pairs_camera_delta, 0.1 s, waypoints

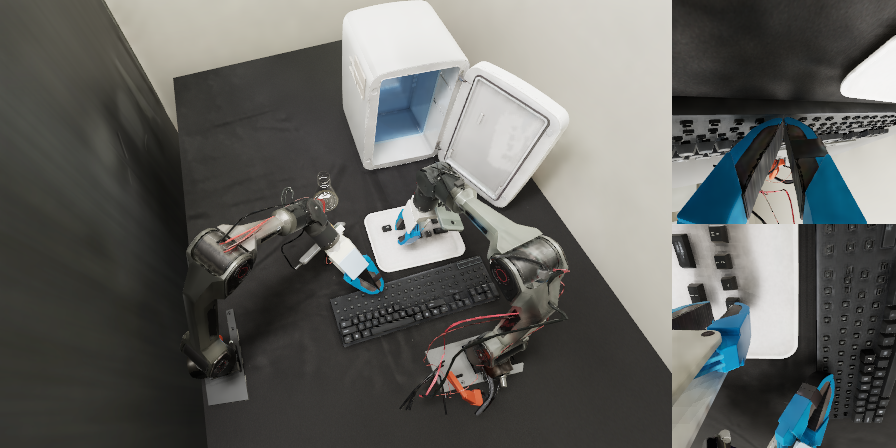R 188 28 1025, 0 45 89, 16 88 -44, 28. L 109 170 958, 58 68 45, 72 -68 11, 0. Camera 955, -2 -48 -88

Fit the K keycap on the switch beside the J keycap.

R: position x=+6 y=+8 z=+12 rotation rx=-1.9 ry=+1.0 rz=-0.5 grip=+1 | L: position x=-3 y=+11 z=+18 rotation rx=+0.1 ry=-1.9 rz=+1.4
